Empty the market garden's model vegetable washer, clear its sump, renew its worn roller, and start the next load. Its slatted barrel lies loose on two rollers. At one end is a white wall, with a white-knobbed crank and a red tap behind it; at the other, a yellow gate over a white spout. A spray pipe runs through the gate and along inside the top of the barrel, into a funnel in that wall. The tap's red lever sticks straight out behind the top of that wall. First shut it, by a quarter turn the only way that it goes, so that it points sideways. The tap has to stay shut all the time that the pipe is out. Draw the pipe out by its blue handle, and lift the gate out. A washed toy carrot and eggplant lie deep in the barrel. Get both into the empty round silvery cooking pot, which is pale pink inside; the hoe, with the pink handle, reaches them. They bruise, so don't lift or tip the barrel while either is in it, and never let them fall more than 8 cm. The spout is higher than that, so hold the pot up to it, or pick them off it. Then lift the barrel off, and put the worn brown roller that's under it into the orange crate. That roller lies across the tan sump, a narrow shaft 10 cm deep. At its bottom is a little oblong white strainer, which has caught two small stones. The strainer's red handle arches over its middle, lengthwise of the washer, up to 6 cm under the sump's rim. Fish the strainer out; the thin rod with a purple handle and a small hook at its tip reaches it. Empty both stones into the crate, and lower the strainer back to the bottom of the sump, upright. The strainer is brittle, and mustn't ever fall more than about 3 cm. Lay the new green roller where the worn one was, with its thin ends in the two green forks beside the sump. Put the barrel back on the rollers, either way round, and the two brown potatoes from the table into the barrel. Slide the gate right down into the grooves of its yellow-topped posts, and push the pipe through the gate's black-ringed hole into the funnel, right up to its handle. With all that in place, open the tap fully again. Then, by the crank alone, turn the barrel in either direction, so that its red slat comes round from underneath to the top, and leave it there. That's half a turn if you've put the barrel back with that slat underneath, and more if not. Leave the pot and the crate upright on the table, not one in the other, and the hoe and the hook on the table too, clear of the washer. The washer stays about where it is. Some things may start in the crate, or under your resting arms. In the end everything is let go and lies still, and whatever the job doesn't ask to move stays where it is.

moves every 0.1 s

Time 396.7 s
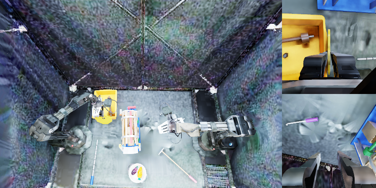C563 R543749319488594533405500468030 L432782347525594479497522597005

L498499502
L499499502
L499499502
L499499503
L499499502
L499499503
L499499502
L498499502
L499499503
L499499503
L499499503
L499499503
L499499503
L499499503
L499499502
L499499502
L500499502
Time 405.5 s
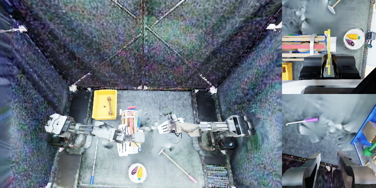C563 R543749319488594533405500468030 L485730290526597506494496600005

L498509505
L499509505
L499509505
L499509505
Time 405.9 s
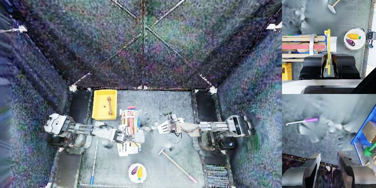C563 R543749319488594533405500468030 L485732290526597506494496600005

L499508505
L499506505
L499504505
L499503505
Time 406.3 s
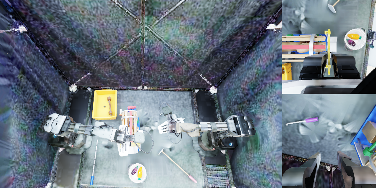C563 R543749319488594533405500468030 L485733291526597506494496600005

L498503505
L499504505
L499503504
L499503504
L499503504
L499503504
L499503504
L499503504
L499503504
L499503504
L499503504
L498503504
L499503504
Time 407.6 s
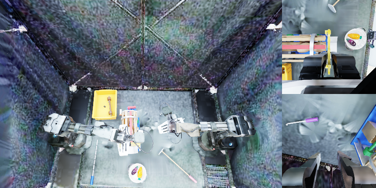C563 R543749319488594533405500468030 L485734291525597506494496600005

L499502504
L499502503
L499502502
L499501502
L499501502
L499502503
L499502503
L499501503
L499501502
L499503503
L499505504
L499508505
L499506505
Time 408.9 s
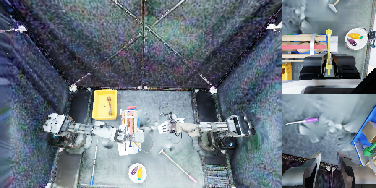C563 R543749319488594533405500468030 L485735291525597506494496600005

L498507503
L499507503
L499507503
L499508503
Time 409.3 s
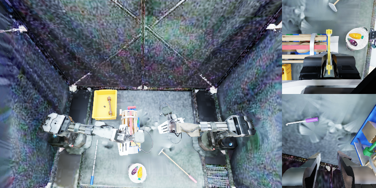C563 R543749319488594533405500468030 L484737292525597506494496600005

L499506503
L499506503
L500506502
L499508502
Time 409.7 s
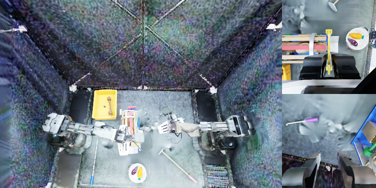C563 R543749319488594533405500468030 L484738292525597506494496600005

L499509502
L499508503
L500509502
L500511502
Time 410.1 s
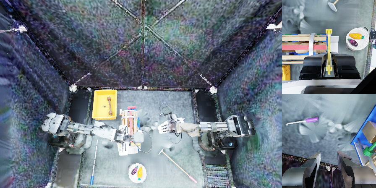C563 R543749319488594533405500468030 L484739292527596505494496600005

L500513502
L500514502
L501516502500500503496
L501518502501500504496
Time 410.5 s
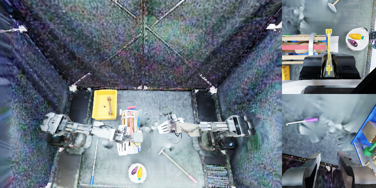C563 R543749319488594533405500468030 L484740292527596505494497600005

L502519502501500504496
L501516502
L501514502
L501513502
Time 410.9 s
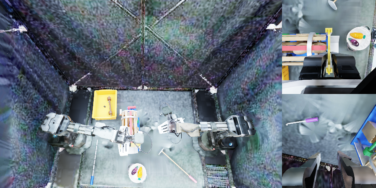C563 R543749319488594533405500468030 L484743292526596505494496600005

L501512502
L500513502
L500513502
L500513502
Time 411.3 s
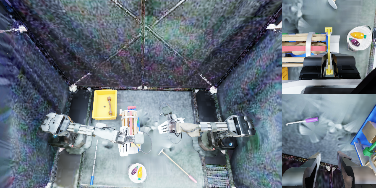C563 R543749319488594533405500468030 L484746292526597505495496600005

L500512502
L500512502
L500512503
L500512502
